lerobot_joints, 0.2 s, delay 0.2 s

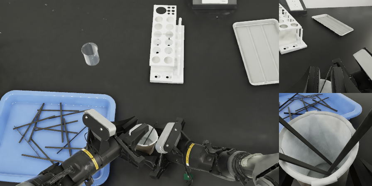R joints 31 119 -43 -44 -51 18, 311 22 44, 37 83 -41, 91 -41 -2, 54. L joints -33 90 -28 18 -39 -24, 310 39 153, 69 -67 -28, -64 -75 20, 12. Camera 5 -3 862, 48 5 -87, 4 -100 -4
{"right_j1.pos": 30.7, "right_j2.pos": 118.6, "right_j3.pos": -42.6, "right_j4.pos": -43.8, "right_j5.pos": -50.6, "right_j6.pos": 18.1, "right_grip.pos": 56, "left_j1.pos": -32.9, "left_j2.pos": 89.6, "left_j3.pos": -28.5, "left_j4.pos": 17.8, "left_j5.pos": -39.2, "left_j6.pos": -24.3, "left_grip.pos": 13}

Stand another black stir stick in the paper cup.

{"right_j1.pos": 30.7, "right_j2.pos": 118.6, "right_j3.pos": -42.6, "right_j4.pos": -43.8, "right_j5.pos": -50.6, "right_j6.pos": 18.1, "right_grip.pos": 55, "left_j1.pos": -32.0, "left_j2.pos": 81.8, "left_j3.pos": -29.5, "left_j4.pos": 15.4, "left_j5.pos": -19.8, "left_j6.pos": -41.0, "left_grip.pos": 21}
